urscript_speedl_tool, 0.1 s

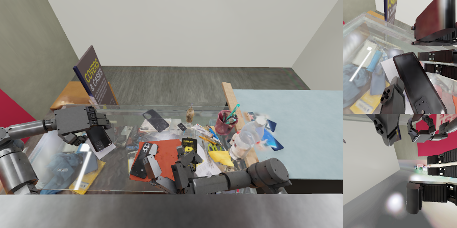R 3 400 194, -39 -14 91, 51 79 34, 95, tips -59 -42 149, -88 -148 147, -66 -171 144, -6 -90 64. L -355 563 371, -16 98 11, 63 2 78, 57, tips -56 78 132, -75 157 130, -39 153 127, -11 105 32. Base. Head 0 50. Camera 632, 0 77 64, 100 0 0

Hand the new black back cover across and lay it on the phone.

speedl(in_tool([0.000, 0.000, 0.000, 0.00, 0.00, 0.00]), a=5) # right
rq_move(56) # right
set_thumb([0.000, 0.000, 0.000]) # right
set_index([0.000, 0.000, 0.000]) # right
set_middle([0.000, 0.000, 0.000]) # right
set_ring([0.000, 0.000, 0.000]) # right
speedl(in_tool([0.009, 0.000, -0.052, 0.00, 0.00, 0.00]), a=5) # left
rq_move(146) # left
set_thumb([0.000, 0.000, 0.000]) # left
set_index([0.000, 0.000, 0.000]) # left
set_middle([0.000, 0.000, 0.000]) # left
set_ring([0.000, 0.000, 0.000]) # left
set_base([0.000, 0.000, 0.00])
set_head([0.00, 0.00])
